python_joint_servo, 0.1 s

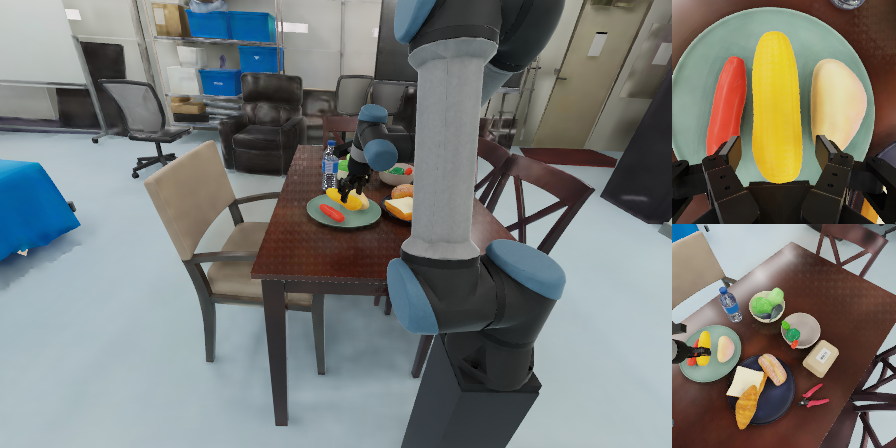R joints -172 -71 117 -153 -86 -37, 550 234 85, 28 12 -95, 70 -70 12, 66. Camera -387 317 502, 87 -3 -49, -1 -100 5
arm.servo_j([-2.998, -1.232, 2.044, -2.678, -1.493, -0.647])
arm.gripper.move(0.066)

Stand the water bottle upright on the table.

arm.servo_j([-2.986, -1.244, 1.902, -2.508, -1.506, -0.567])
